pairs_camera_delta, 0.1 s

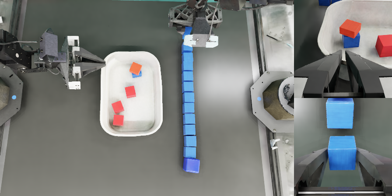R 137 -219 687, -3 21 98, -100 0 -3, 29. L -141 -106 632, 96 -3 29, 10 97 -21, 0. Camera 677, 4 -21 -98

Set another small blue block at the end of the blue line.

R: position x=+0 y=+8 z=+11 rotation rx=+0.0 ry=+0.1 rz=+0.4 grip=-11 | L: position x=+0 y=+4 z=+5 rotation rx=-0.2 ry=-1.0 rz=+0.7
